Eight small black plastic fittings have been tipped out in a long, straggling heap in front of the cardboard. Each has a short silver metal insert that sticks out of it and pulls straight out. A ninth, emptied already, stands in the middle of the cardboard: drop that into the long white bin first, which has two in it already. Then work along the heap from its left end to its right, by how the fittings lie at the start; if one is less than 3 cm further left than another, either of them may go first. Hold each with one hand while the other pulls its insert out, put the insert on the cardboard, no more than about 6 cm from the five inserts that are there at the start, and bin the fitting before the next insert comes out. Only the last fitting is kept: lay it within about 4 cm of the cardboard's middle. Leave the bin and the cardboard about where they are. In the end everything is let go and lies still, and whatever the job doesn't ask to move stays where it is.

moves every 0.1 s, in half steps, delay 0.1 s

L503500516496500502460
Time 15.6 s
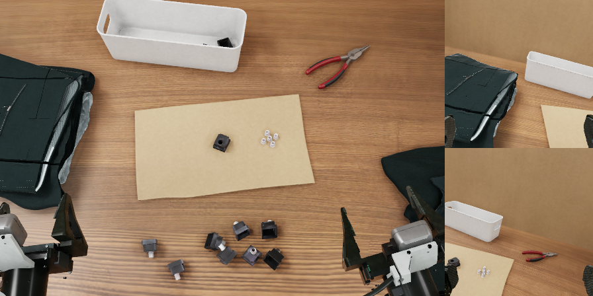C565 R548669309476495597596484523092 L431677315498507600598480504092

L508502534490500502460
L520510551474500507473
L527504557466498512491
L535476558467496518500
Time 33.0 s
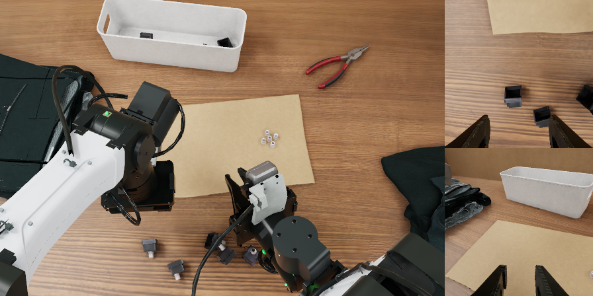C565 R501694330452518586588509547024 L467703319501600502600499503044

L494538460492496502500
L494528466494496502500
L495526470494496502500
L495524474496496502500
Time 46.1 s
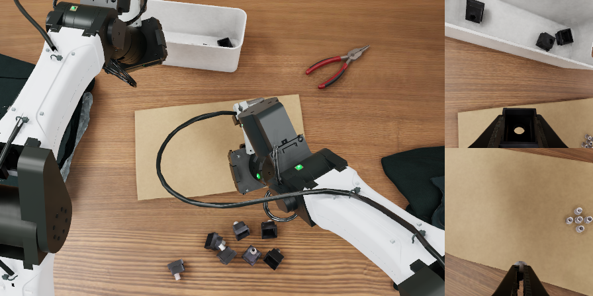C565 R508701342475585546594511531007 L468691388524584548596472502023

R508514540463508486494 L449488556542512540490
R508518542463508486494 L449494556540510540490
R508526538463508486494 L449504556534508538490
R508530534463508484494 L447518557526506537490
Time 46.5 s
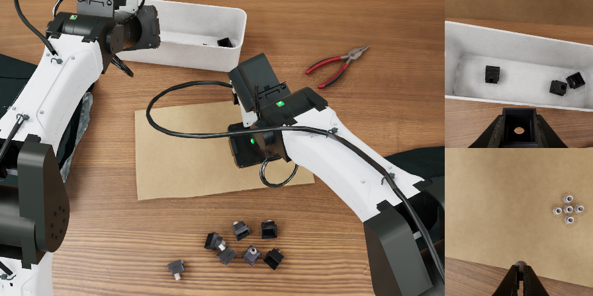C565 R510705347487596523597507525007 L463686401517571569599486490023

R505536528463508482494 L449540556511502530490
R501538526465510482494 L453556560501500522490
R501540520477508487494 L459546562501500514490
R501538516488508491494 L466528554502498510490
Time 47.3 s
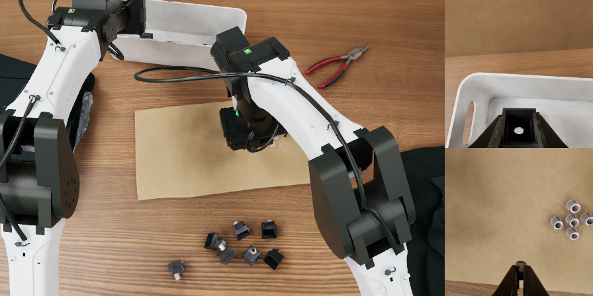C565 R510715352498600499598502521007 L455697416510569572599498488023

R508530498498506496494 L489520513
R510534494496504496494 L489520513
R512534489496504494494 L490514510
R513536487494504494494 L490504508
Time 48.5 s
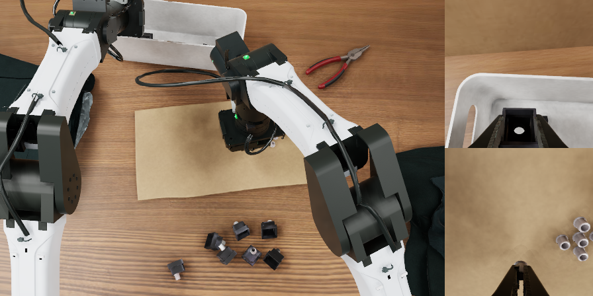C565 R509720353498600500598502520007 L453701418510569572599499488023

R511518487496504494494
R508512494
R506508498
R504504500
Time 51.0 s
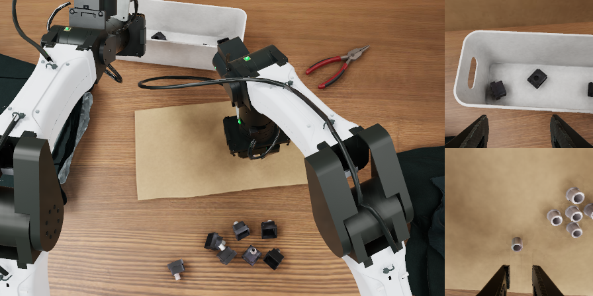C565 R512718349501600497598500518021 L456692399508572568599499489046

R494412496543494528500 L523474397486492495500
R497424484541494530500 L523476395482490493500
R497432478541492530500 L523476395482488493500
R497436474541490530500 L523480397480486493500
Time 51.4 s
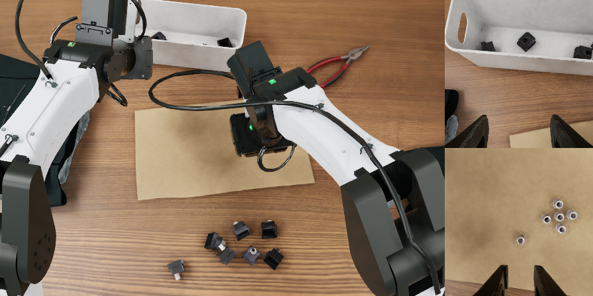C565 R512710350488597523598508519022 L459692384507579560600497492046

R495436474541490528500 L521482397478486493500
R495438472543490528500 L521486397476484493500
R495442472543490528500 L519488397474482493500
R497446468543490528500 L519490395474482493500
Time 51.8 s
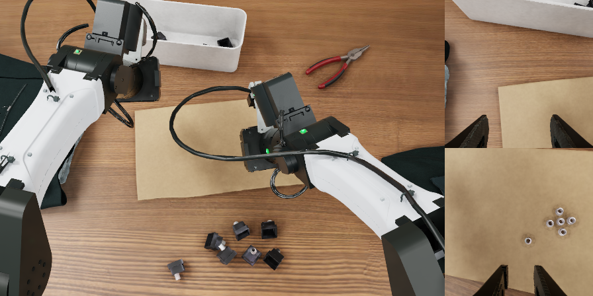C565 R512704347472583549595517525022 L463692367505589546600494500046

R499448468543490528500 L519492397474482493500
R498450466541490526500 L519494395474480493500
R498452466541490524500 L519496395474480495500
R496452466543490524500 L521498395474480495500
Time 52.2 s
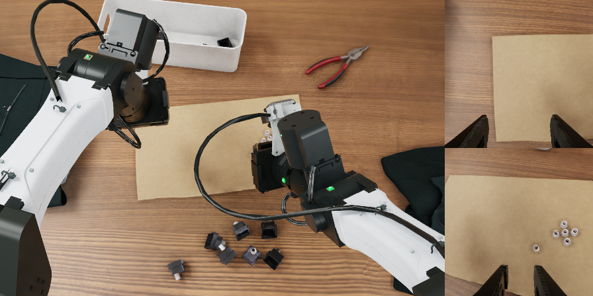C565 R513699343462566565592523531022 L466692355503595532600494508046

R496456466543490524500 L521500395474480495500
R498460464539490522500 L519502393476480495500
R498464462533492518500 L521504393476482495500
R498464464525492515500 L521506391478484495500
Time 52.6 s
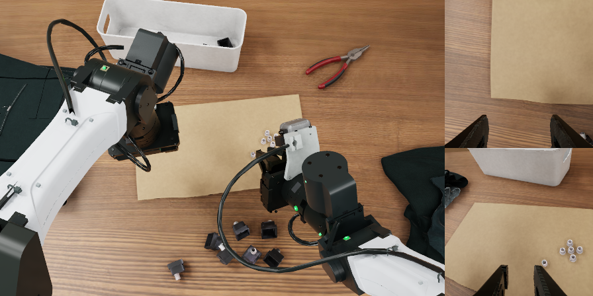C565 R514695338453540579588526539022 L469694339499599517598498517046

R496462466519494511500 L521508391480484495500
R491466476512494509500 L519512389480484495500
R489468488508494508500 L519514391482486497500
R488472493506494506500 L517520391484488497500
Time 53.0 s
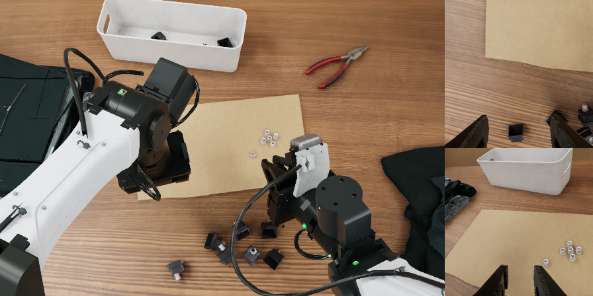C565 R516693335452534581587526541022 L472697326499600507597499523046

R488474495506494504500 L515524391486488497500
R488474495506494504500 L513532395488488497500
R488476495506494504500 L514534407492490496500
R488480495504494504500 L507524428494492496500
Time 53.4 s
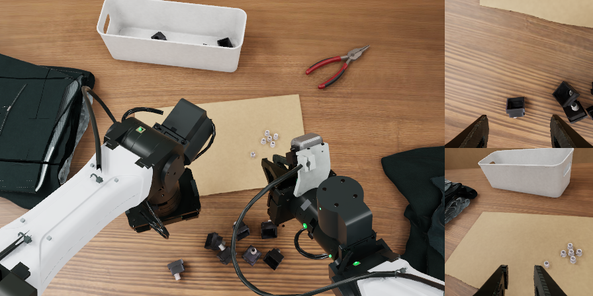C565 R515692335452533581587526541022 L475702313498600502597501525046

R490488494 L501526442494492498500
R494494496 L500528452496494496500
R496498498 L498530454496496498500
L496526454
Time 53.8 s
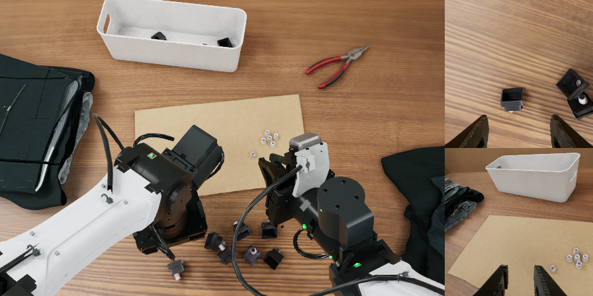C565 R514690334449531580586527544022 L476708307498600500596501527046

L496516462
L494514466
L495514470
L493516470
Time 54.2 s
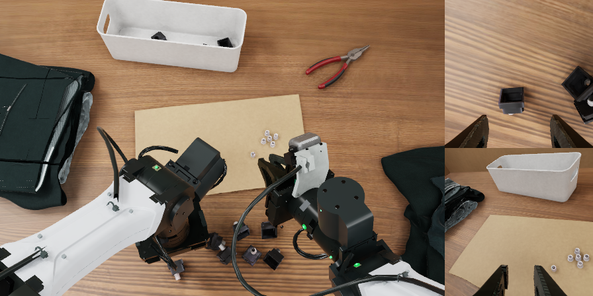C565 R514690334449531580586527544022 L477711305499600501596501528046

L493516470
L493518470
L493516472
L493514470494498500500
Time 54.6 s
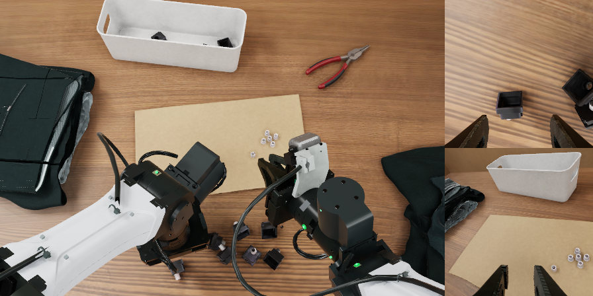C565 R514690334449531580586527544022 L477713305500600502596500528046

L491512470494498500500
L491510470492500500500
L491510470492500500500
L491508470494500500500
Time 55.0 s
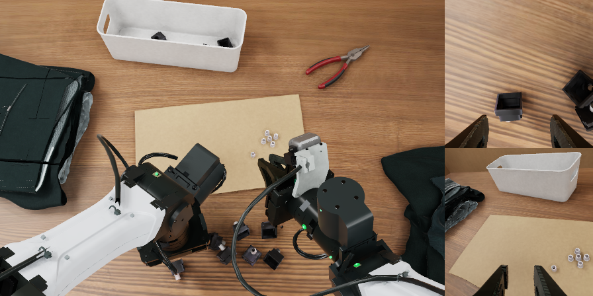C565 R514690334449531580586527544022 L477713305500600502596500528046

L491508472494500502500
L495504478
L499496488
L500496494
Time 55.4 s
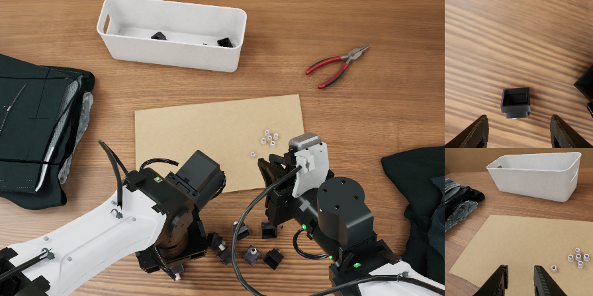C565 R514690334449531580586527544022 L476715302498600499596502528046

L500494498
hold
hold
hold
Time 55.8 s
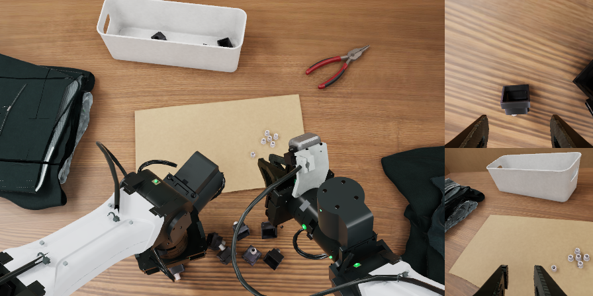C565 R514690334449531580586527544022 L476714302499600500596500528046

hold
L498516496498492500500
L498528494498486500500
L498526494498486500500
L498528498498490500500
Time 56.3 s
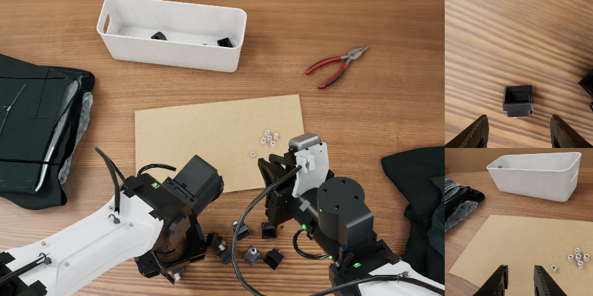C565 R514690334449531580586527544022 L476716301500600500595500532046

L500532498
L498534498
L496534496496498504500
L496530496494498504500
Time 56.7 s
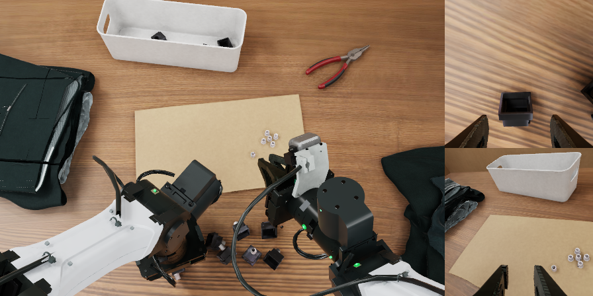C565 R514690334449531580586527544022 L476719301501600501594499535046

L496528496496500504500
L498530496
L496532496496500504500
L496528496494500504500
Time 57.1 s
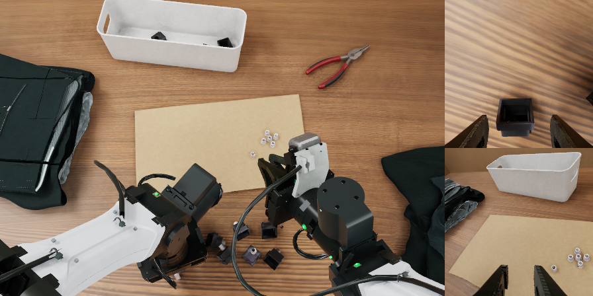C565 R514690334449531580586527544022 L476722301501600501594498535046

L496522496494500504500
L496518498
L496516498
L496516498
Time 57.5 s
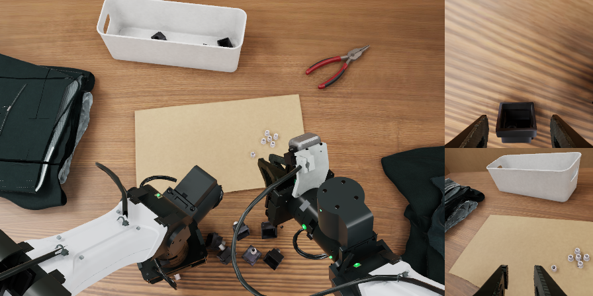C565 R514690334449531580586527544022 L476723301501600500594499535046

L496512498
L498506500
hold
hold
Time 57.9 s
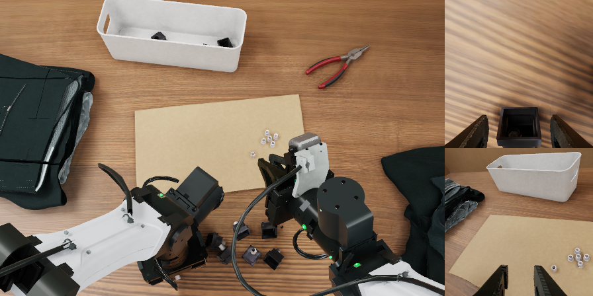C565 R514690334449531580586527544022 L476725301499600499594501535046

hold
L502500500500500500460
L500500500500500500460
L500500502500500500476
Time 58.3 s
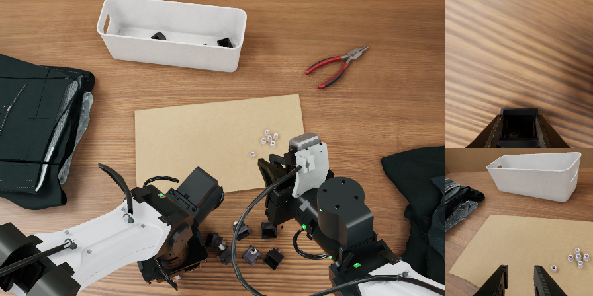C565 R514690334449531580586527544022 L476725300499600499594501535026

L500500502500500500476
L502500502500500500476
L502482502
L502464502
L504438508
L513414521508500494490
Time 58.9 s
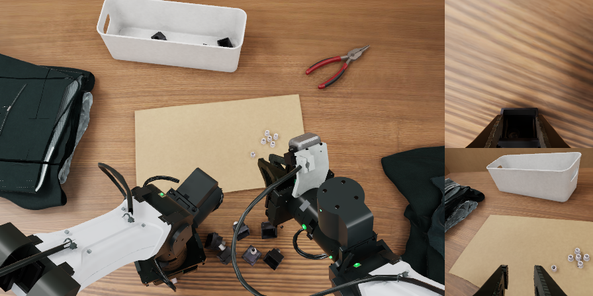C565 R514690334449531580586527544022 L474723298495600494594507535026

L524404549509496484490
L527408567507494478490
L524422581501492472490
L524434581497490470490
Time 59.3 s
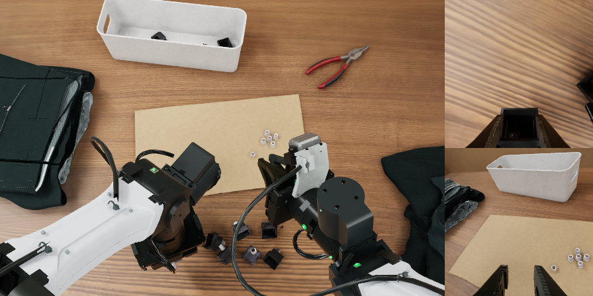C565 R514690334449531580586527544022 L476712304501600495593501538026

R486500497 L524448581488490465490
R472500493 L524456577482488461490
R451500490 L526458581480488455490
R442500495 L530458583480488453490
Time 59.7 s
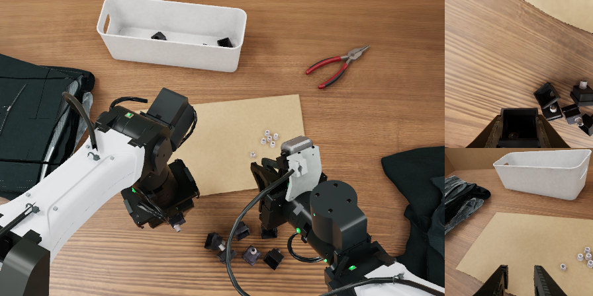C565 R510690332447532578584527546022 L477705317517598488588491547026

R436500501502508500500 L532460583480488455490
R440500507502510500500 L532462579484490459490
R465498514502512502500 L527466557491494468490
R475498519504514502500 L522468549495496476490
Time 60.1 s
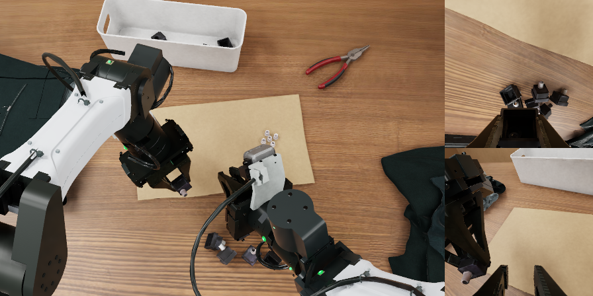C565 R497692330445533577583527548022 L480702329536591478581481555026

R477498523504512502500 L518470545497498482490
R473500519502510502500 L514474549499498484490
R477500519502508502500 L510478544499498486490
R487496517502508502500 L508480534499498488490
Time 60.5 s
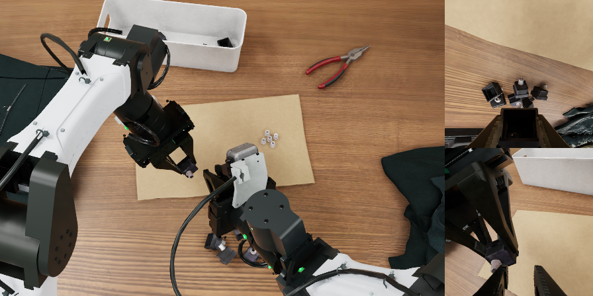C565 R492693331447533578584527546022 L483700336542587475579478557026

R493498516502506502500 L505482528502498492490
R495498516502506502500 L505482526502498494490
R493502518 L503482528502498494490
R491500518 L503484528502498494490
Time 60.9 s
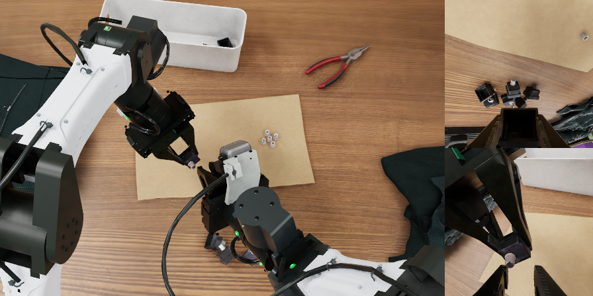C565 R490693333448533579585527546022 L484699339544586475578477558026

R491498518 L501484528502498494490
R493498514 L501484524
R497496512 L501486518504498496490
R498498508 L501486512
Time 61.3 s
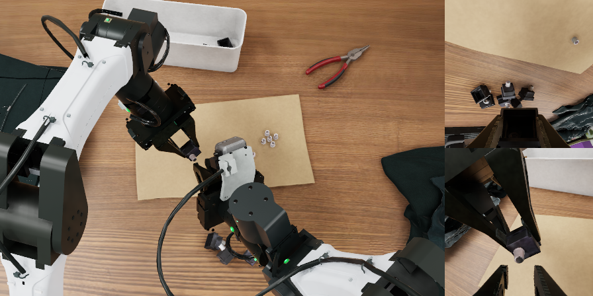C565 R488694334448533579585527545022 L484699342545586475578476558026

R500496508 L500486510
R500496508 L500486510
R500496508 L500486510
R500496508 L500488508
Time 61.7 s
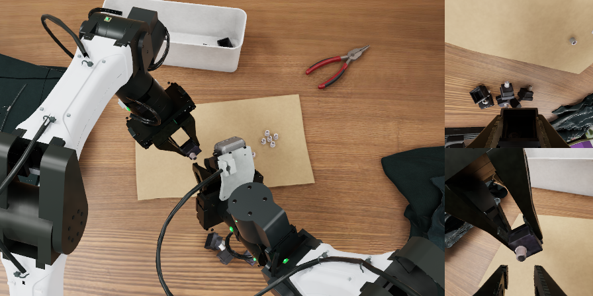C565 R488694335448532579585527545022 L484698342545586475578476558026

R500498506 L498492504
R502498504 L500496502
hold
hold
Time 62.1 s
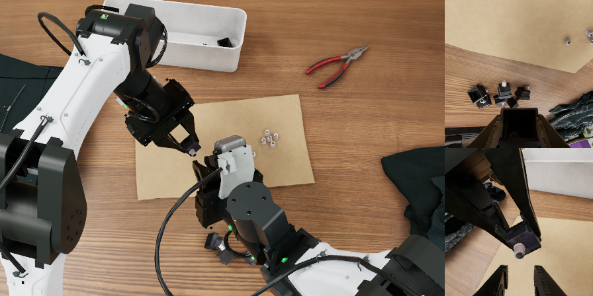C565 R488693335449532580586527544022 L484697343547585476577474559026

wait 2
R494500508
R491500512
R491502516
R495504512
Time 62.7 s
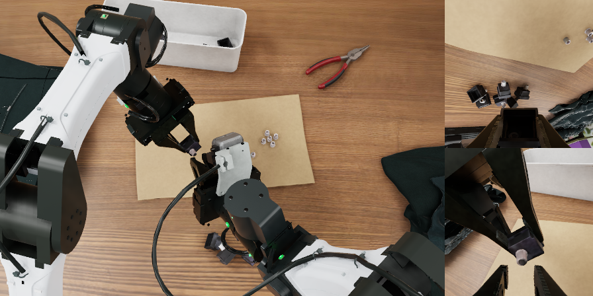C565 R487693337449531580586527544022 L484697343547585476577474559025

R495506512
R495506512
R495508514
R496506510
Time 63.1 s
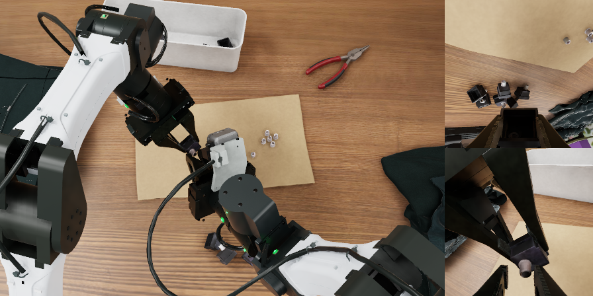C565 R486693339449531580586527544022 L484697343547585476577474559025

R500506506
R502506502
R502506502
R502506502
R502504502
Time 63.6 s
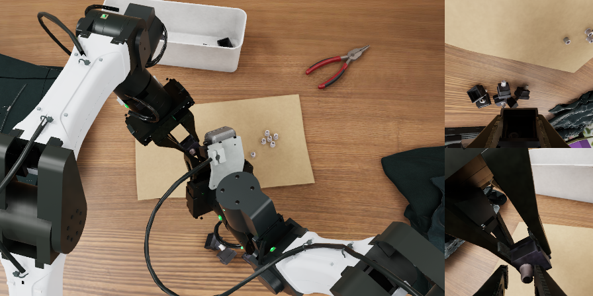C565 R485694339449531580586527544022 L484697343547585476577474559026

hold
hold
hold
hold
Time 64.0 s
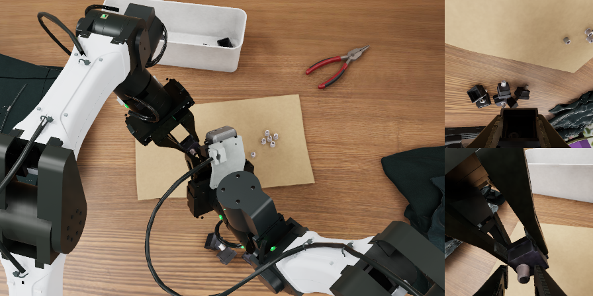C565 R485694340449531580586527544022 L484697343547585476577474559026

hold
hold
R500500500500500498477
R500500500500500498477
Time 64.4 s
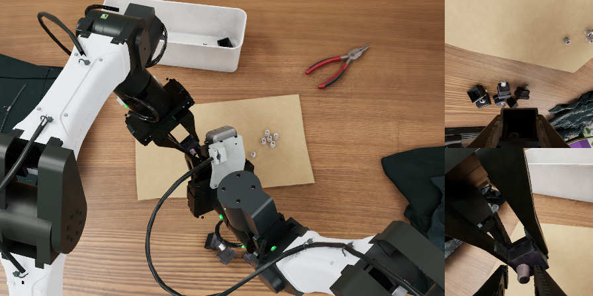C565 R485694340449531580586527544014 L484697343547585476577474559026

R498500498502500500493
R498500498502500500494
R498500498500500500494
R502498494
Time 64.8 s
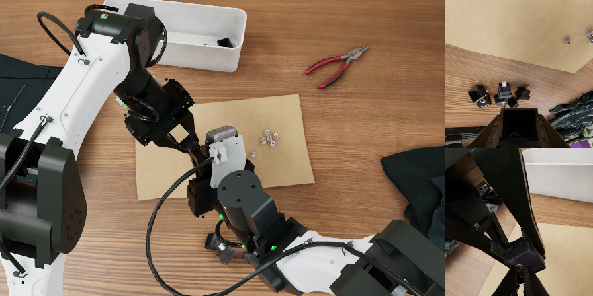C565 R486694340449531580586527544007 L484697343546585476577475559026

R506496490
R511494483
R515492477
R523488469 L495496514506502500490
R528486461 L485490529512504501490
R538494464494500496494 L476488547524510505490
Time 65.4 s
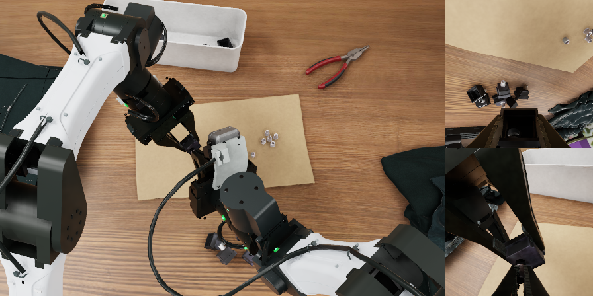C565 R487692339449531580586527544007 L484696344547585477577473558026

R549510470486500491494 L467490558534512508490
R557518483473500485494 L461492564543516514490
R560518497465500482494 L459492568547518518490
R553506512463500482494 L459486568551518520490
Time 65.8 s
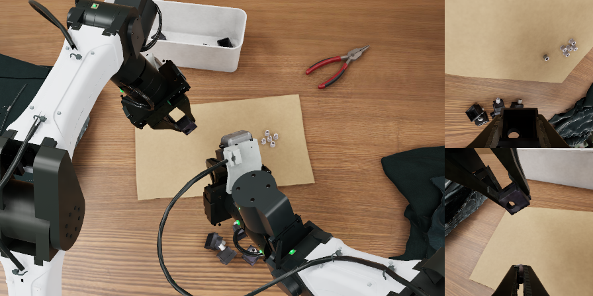C565 R494696335453545576588525540007 L482694353546588490580464549026

R535482526469498487494 L459482570553518522490
R527474531471498489494 L457476568551518524490
R529482531469498487494 L455472562551518526490
R529494531467498485494 L453468564551518528490
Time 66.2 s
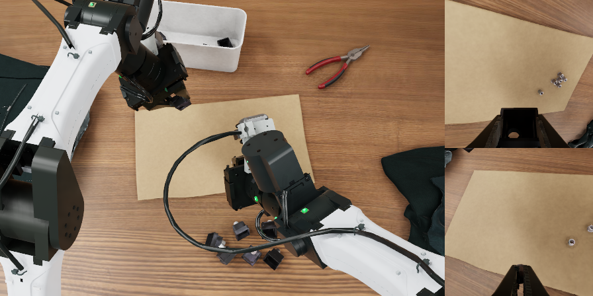C565 R503698338463569562592522531007 L480695365540591509586459531026

R530510533465498482494 L453466562551518530490
R529522529463498480494 L451468558550516532490
R529522531463498480494 L451472556550516532490
R528522533463500480494 L451474556548516534490
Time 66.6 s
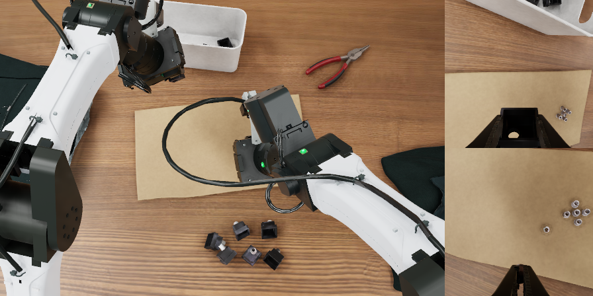C565 R509700342473586544595517525007 L477693378534589530592461511026

R528526533465500480494 L448474554548514536490
R525532531465500478494 L451476556546514538490
R527536527463500478494 L448478554544512538490
R525542525465502476494 L449480556544510540490
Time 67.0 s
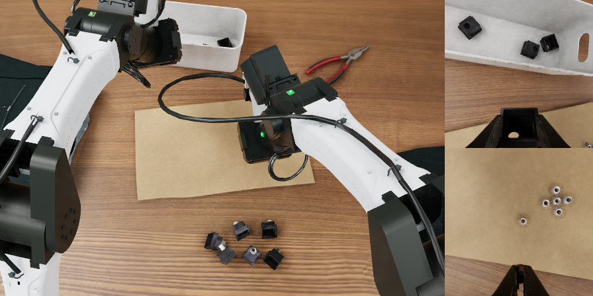C565 R514705346486597521597510521007 L475692389527582550596472494026

R523546523465502476494 L446488555542510540490
R519550519475502479494 L448498552536506538490
R519554517483502485494 L448508552528504537490
R518552507491502488494 L450528552515500529490
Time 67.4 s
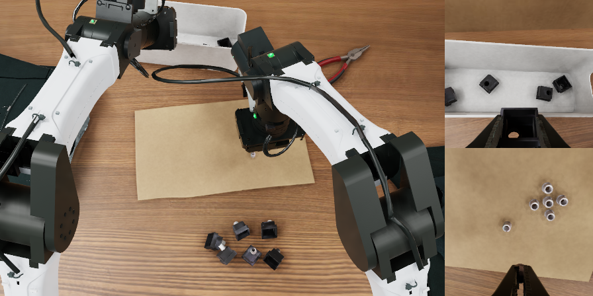C565 R515713350495600502598504519007 L471688401521570569598488482026

R516552501496500492494 L453548556503498522490
R514538497498500492494 L460536544501496516490
R516534493498500492494 L464520540503496512490
R517536485494500492494 L470508537504496508490
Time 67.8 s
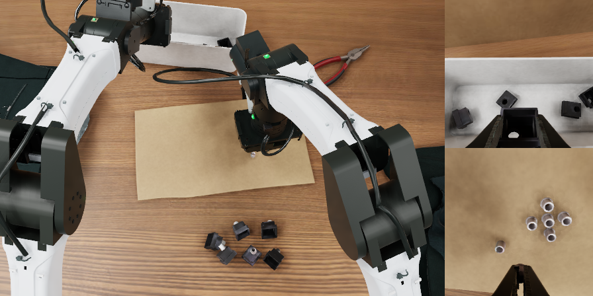C565 R516717352497600501598503519007 L468694408517569570598496481026

R517538483494500492494 L472510537504496508490
R519540479492500492494 L471522529500496506490
R521538477492500490494 L475520521500496506490
R519534477492500490494 L479518515500496506490
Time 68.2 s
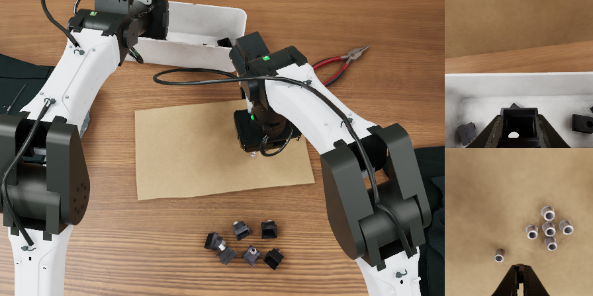C565 R515719353496600502598503519007 L466696413516568571598497481026

R519530479492500492494 L481514513500496506490
R519530479492500492494 L481514513502496506490
R519530479492500492494 L479518513502496506490
R519530477492500492494 L479520513500496506490
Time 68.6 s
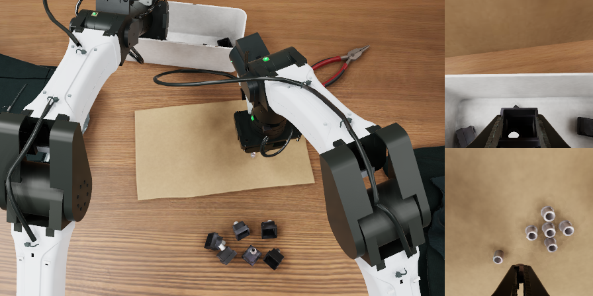C565 R516720352497600501598503519007 L466698415516568571598497481026

R515522483494500492494 L478520511500496506490
R512512491496500496494 L478512509500496506490
R506504498 L480504507502496506490
R504500498 L480500509502496504490
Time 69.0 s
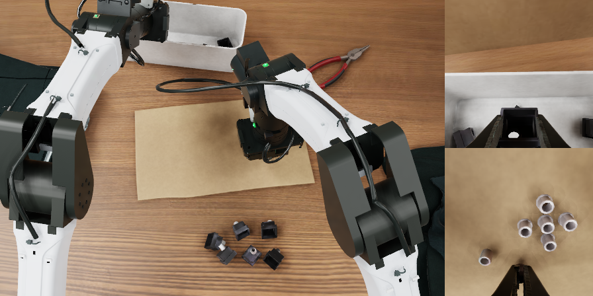C565 R517723350500600499598501519007 L465701415515569571598498481026

L480500507502496504490
L480500509502496504490
L482502507
L490502504
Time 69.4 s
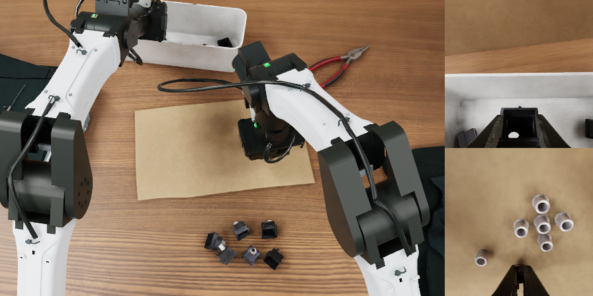C565 R518723350500600498598501519007 L464701415515569571598498481026

L494502502
hold
hold
hold
